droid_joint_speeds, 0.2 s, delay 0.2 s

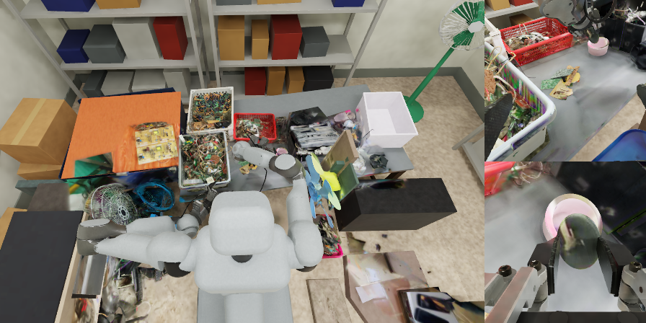R joints 18 87 -92 46 147 3 81, 680 -206 104, 33 -67 -66, -63 -68 38, 34. L joints 7 -16 79 -136 -53 -12 -37, 392 84 232, 79 -51 -35, -54 -84 0, 99. Camera -154 -2 1408, 51 0 -86, -2 -100 -1

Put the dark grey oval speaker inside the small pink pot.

[-0.19, -0.06, 0.38, -0.27, -0.26, 0.47, -0.09, 1.00, 0.00, 0.00, 0.00, 0.00, 0.00, 0.00, 0.00, 0.00]
